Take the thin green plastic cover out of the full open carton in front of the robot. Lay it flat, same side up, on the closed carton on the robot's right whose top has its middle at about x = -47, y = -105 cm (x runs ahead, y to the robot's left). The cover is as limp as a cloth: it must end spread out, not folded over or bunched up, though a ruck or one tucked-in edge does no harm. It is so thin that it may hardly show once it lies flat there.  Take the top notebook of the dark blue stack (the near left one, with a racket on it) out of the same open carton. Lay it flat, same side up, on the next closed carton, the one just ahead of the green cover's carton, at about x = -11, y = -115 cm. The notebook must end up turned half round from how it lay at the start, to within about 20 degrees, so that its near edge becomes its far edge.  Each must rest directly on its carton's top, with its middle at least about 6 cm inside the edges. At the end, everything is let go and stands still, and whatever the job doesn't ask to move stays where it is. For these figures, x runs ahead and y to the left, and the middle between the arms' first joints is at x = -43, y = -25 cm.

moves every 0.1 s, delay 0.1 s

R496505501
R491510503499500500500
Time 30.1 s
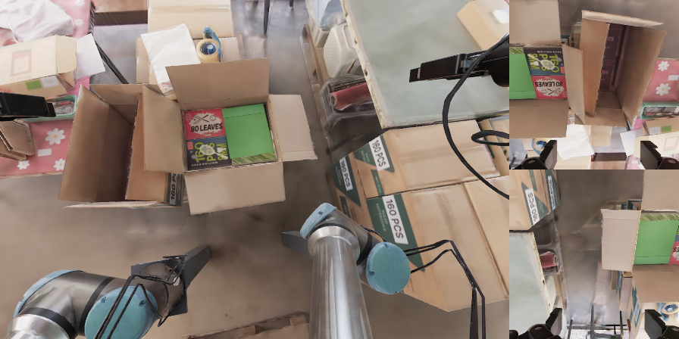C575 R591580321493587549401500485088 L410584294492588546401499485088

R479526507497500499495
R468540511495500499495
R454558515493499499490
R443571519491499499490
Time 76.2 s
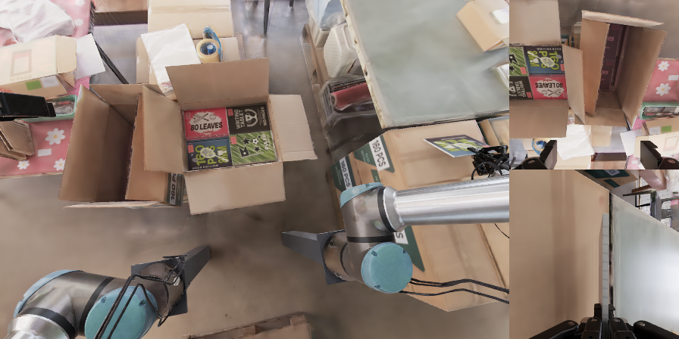C575 R725678322488564576490424564006 L410584294492588546401499485087

R503520494500500501517
R502523489500500501516
R502526485500500501510
R502530483500500500511
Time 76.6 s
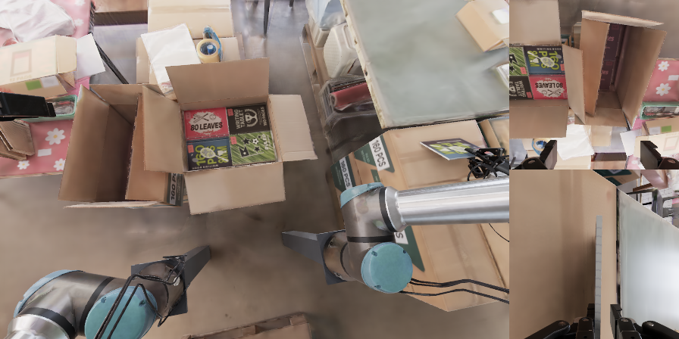C575 R726683320488564576491424564023 L410584294492588546401499485087

R502532482500500500508
R501534483500500500505
R500534484
R500530486
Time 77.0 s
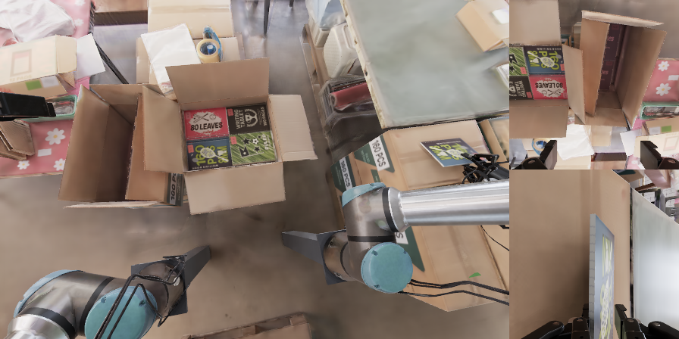C575 R727690316488564576490424564031 L410584294492588546401499485087

R500526487
R499519491
R499513494
R498508497
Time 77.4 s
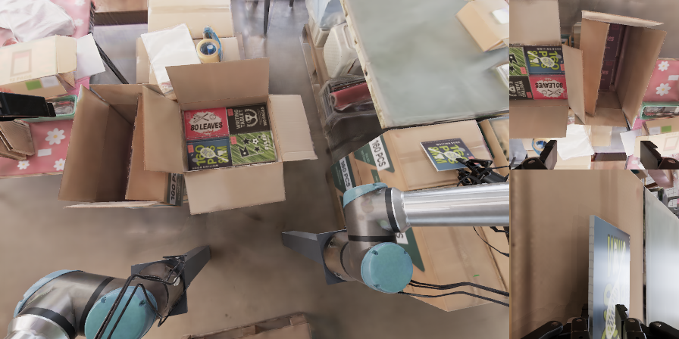C575 R727695313488564576490424564031 L410584294492588546401499485087

R498505498
R498504499
R498503500
R499502500
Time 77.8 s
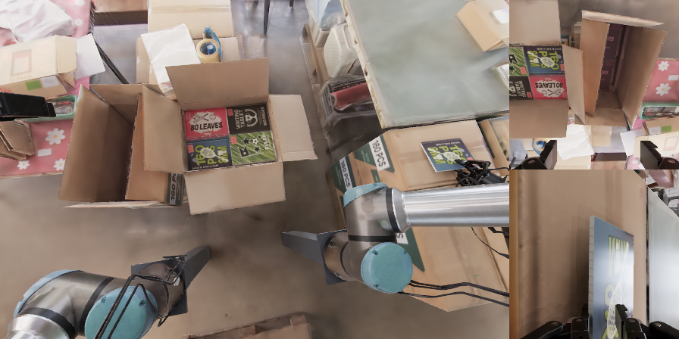C575 R727696313488564576491424564031 L410584294492588546401499485087

hold
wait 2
R501497495
R503494489
R502479481500500500513
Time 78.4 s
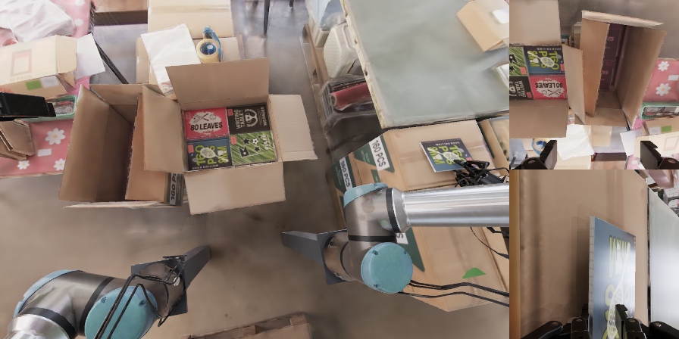C575 R727697312488564576491423564031 L410584294492588546401499485087

R502464474500500500513
R500443469500500500535
R498428465500500500535
R496422466500500500540
